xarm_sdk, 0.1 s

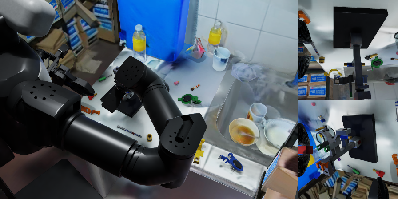R 394 -64 233, 44 55 -71, -32 84 44, 14. L 304 79 100, 41 -81 -42, 7 -43 90, 19. Camera -143 -708 1068, 46 46 -76, 71 -70 0
right.set_servo_cartesian([394.0, -64.0, 233.2, 148.1, 32.8, -177.6])
right.set_gripper_position(125)
left.set_servo_cartesian([304.2, 79.1, 100.1, 114.8, -7.1, 23.7])
left.set_gripper_position(175)

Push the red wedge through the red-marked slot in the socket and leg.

right.set_servo_cartesian([354.1, -78.5, 212.4, 157.8, 32.5, -174.3])
right.set_gripper_position(0)
left.set_servo_cartesian([281.0, 77.5, 80.8, 114.6, -4.0, 20.8])
left.set_gripper_position(172)
